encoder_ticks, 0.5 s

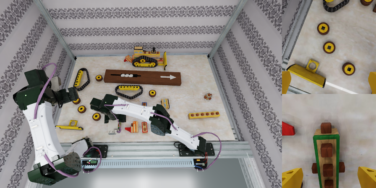R joints 70 146 142 -85 0 -112, 163 158 59, 0 1 -100, -5 100 1, 66. L joints 27 62 77 -76 3 3, 215 390 258, 44 16 -88, 35 -94 0, 93. Camera -102 2 848, 49 1 -87, -1 -100 -1
2843,3710,3661,1084,2048,772,66,2353,2751,2921,1178,2079,2078,93

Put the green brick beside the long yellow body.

2844,3716,3665,1082,2052,770,65,2353,2751,2921,1178,2079,2078,93
